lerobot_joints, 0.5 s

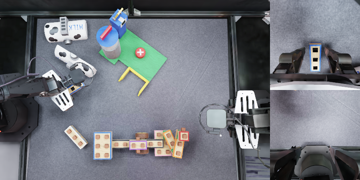R joints 5 -40 40 -2 86 5, -7 -307 191, 1 2 -100, 100 0 1, 53. L joints 22 -9 54 0 44 -11, 89 270 15, 1 -2 -100, 83 55 -1, 53. Camera 2 -9 844, 12 0 -99, 0 -100 0
{"right_j1.pos": 5.3, "right_j2.pos": -40.3, "right_j3.pos": 40.5, "right_j4.pos": -1.6, "right_j5.pos": 85.7, "right_j6.pos": 5.1, "right_grip.pos": 98, "left_j1.pos": 21.8, "left_j2.pos": -9.4, "left_j3.pos": 54.3, "left_j4.pos": 0.3, "left_j5.pos": 43.7, "left_j6.pos": -10.9, "left_grip.pos": 98}

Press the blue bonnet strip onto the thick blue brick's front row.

{"right_j1.pos": 5.4, "right_j2.pos": -39.4, "right_j3.pos": 40.9, "right_j4.pos": -1.5, "right_j5.pos": 85.4, "right_j6.pos": 5.3, "right_grip.pos": 99, "left_j1.pos": 22.5, "left_j2.pos": -8.8, "left_j3.pos": 54.4, "left_j4.pos": 0.5, "left_j5.pos": 43.7, "left_j6.pos": -9.9, "left_grip.pos": 0}
